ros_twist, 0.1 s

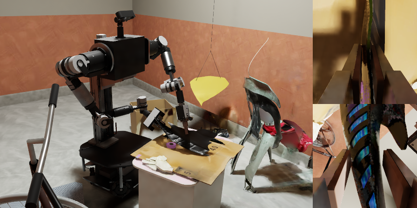R 410 -109 137, 87 -50 2, 32 59 74, 28. L 572 -83 124, 38 -24 -90, 23 -91 34, 8. Camera 1332 -1541 902, -53 78 -34, 83 56 0

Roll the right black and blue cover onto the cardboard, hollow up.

right_twist: {linear: {x: 0.000, y: 0.000, z: 0.000}, angular: {x: 0.00, y: 0.00, z: 0.00}}
right_gripper: {position: 0.000}
left_twist: {linear: {x: 0.000, y: 0.000, z: 0.000}, angular: {x: 0.00, y: 0.00, z: 0.00}}
left_gripper: {position: 0.000}
